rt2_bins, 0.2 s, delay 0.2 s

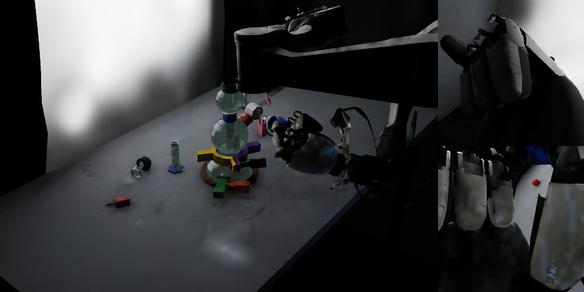R 352 26 143, 97 -10 -24, -21 -86 -46, 15, tips 44 94 67, 45 52 72, 27 74 5, 40 74 -9, 51 73 -27. L 435 -16 193, 3 -33 -94, 100 -8 6, 27, tips 36 -99 69, 35 -45 71, 12 -75 5, 24 -76 -10, 38 -77 -26. Camera -248 942 737, 56 -66 -51, -76 -65 0

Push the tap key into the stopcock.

0 128 128 128 128 128 128 255 128 128 128 128 128 128 128 128 128 128 128 128 128 128 128 129 127 120 131 127 125 191 128 128 128 128 128 128 128 128 128 128 128 128 128 128 128
